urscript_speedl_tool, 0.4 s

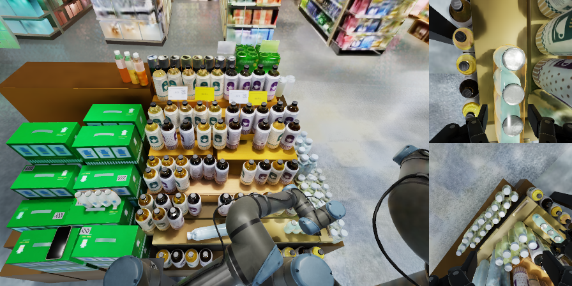R 827 782 377, -7 99 15, -76 4 -65, 87. L 544 1117 345, 1 99 11, 3 -11 99, 59. Camera 1259, 1 77 64, 100 -2 0

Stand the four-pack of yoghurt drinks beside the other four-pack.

speedl(in_tool([0.000, 0.000, 0.000, 0.00, 0.00, 0.00]), a=5) # right
rq_move(1) # right
speedl(in_tool([0.001, 0.000, 0.058, 0.00, 0.00, 0.00]), a=5) # left
rq_move(85) # left
